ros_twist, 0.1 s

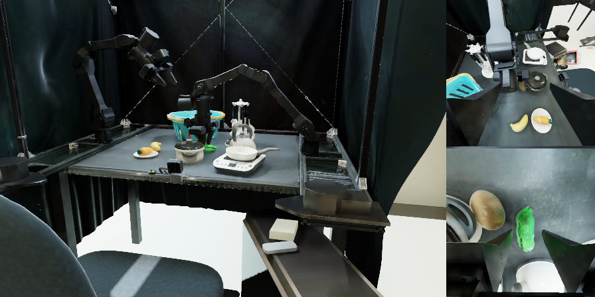R -6 -27 34, -1 -6 -100, 99 -16 0, 51. L -48 112 292, -9 -75 -66, -99 14 -3, 86. Camera -1297 -355 374, 95 19 -26, 19 -98 0

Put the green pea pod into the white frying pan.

right_twist: {linear: {x: 0.000, y: 0.001, z: -0.038}, angular: {x: 0.00, y: 0.00, z: 0.00}}
right_gripper: {position: 0.052}
left_twist: {linear: {x: 0.000, y: 0.000, z: 0.000}, angular: {x: 0.00, y: 0.00, z: 0.00}}
left_gripper: {position: 0.086}
